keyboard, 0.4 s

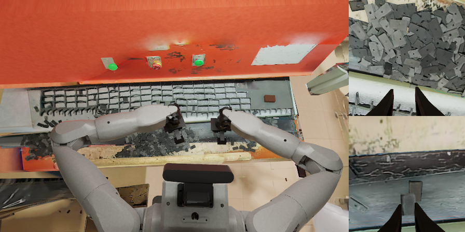R 234 1251 427, -1 100 1, -100 -1 3, 15. L -6 1174 407, 0 100 1, -95 0 -31, 25. Camera 1351, 0 93 38, 100 0 0

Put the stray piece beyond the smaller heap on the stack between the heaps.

R> a7 f11 w2 x4
